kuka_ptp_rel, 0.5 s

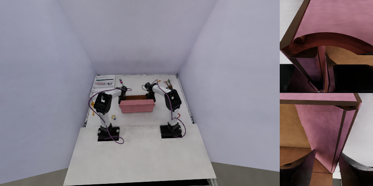R joints 29 115 82 -60 -6 27, 270 -119 53, -8 7 -99, 2 -100 -7, 47. L joints -23 110 68 -51 0 -23, 262 185 18, -4 2 -100, 2 -100 -2, 8. Camera -167 16 957, 54 -3 -84, -3 -100 1

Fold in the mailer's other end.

R: PTP_REL {A1 -0.09, A2 0.90, A3 -1.32, A4 2.27, A5 -0.10, A6 -0.01}
R: GRIP(46.1)
L: PTP_REL {A1 -0.10, A2 0.00, A3 0.00, A4 0.04, A5 0.20, A6 -0.08}
L: GRIP(0.0)
